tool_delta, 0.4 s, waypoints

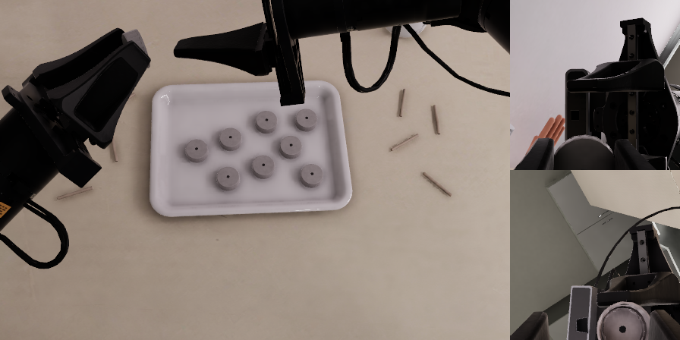R -44 350 291, -97 26 1, 22 85 -49, 43. L -91 361 263, 70 -31 64, 44 -51 -74, 29. Camera 696, 2 91 42, 100 -3 0

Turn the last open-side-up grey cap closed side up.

R557572492469518517501 L465438523526476511489
